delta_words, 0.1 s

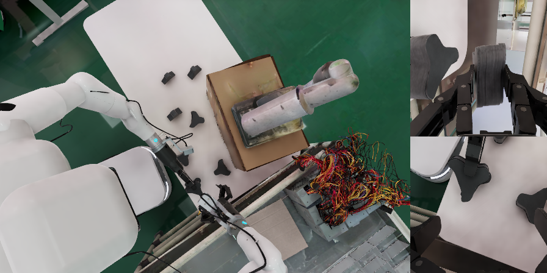R 23 1006 -165, -34 91 25, 59 0 81, 97. L -51 1113 -139, 59 35 -73, 22 -94 -27, 30. Camera 1220, 0 100 8, 100 0 0

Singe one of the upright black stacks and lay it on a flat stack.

R right 0 tipaway 0 L down 3 near 1 tipaway 0 close 30
